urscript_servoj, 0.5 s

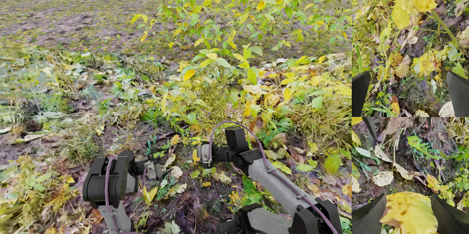R joints 11 56 38 -20 -48 -69, 259 -77 308, 38 82 -42, 82 -10 56, 51. L joints -6 98 20 79 76 40, 287 41 261, 14 -99 1, -75 -11 -65, 86. Camera -197 80 987, 71 -10 -69, -14 -99 0
servoj([0.1843, 0.9822, 0.6573, -0.3454, -0.8326, -1.1962]) # right
rq_move(107) # right
servoj([-0.1065, 1.7105, 0.3524, 1.3800, 1.3240, 0.6932]) # left
rq_move(3) # left

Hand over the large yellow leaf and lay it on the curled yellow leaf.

servoj([0.3129, 1.1787, 0.6686, -0.1985, -0.8306, -1.3946]) # right
rq_move(127) # right
rq_move(0) # left
